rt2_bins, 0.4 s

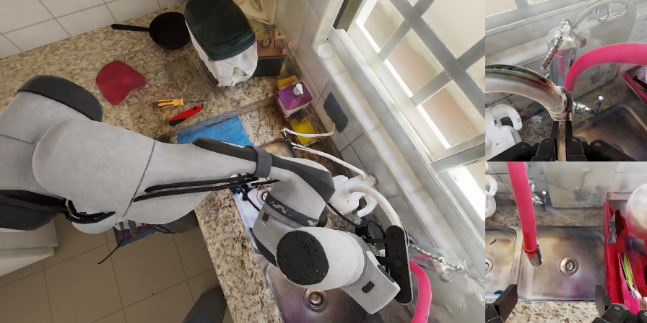R 355 -330 394, 49 2 -87, 1 -100 -2, 88. L 563 -151 374, 59 -31 -74, -46 -89 0, 9. Camera 296 9 978, 11 27 -95, 92 -39 0

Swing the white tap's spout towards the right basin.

0 128 128 128 128 128 128 1 128 128 128 128 128 128 225
